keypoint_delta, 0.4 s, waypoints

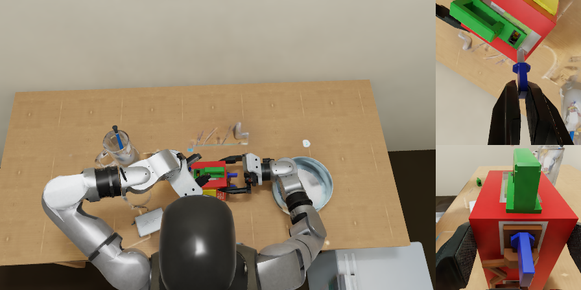R 18 930 303, -99 13 -4, -4 2 100, 72. L -74 842 299, 18 92 34, -81 33 -47, 6. Camera 1046, 1 92 39, 100 -1 0

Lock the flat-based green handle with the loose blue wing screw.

R500500500498501541502499460 L554496482452477551450493531
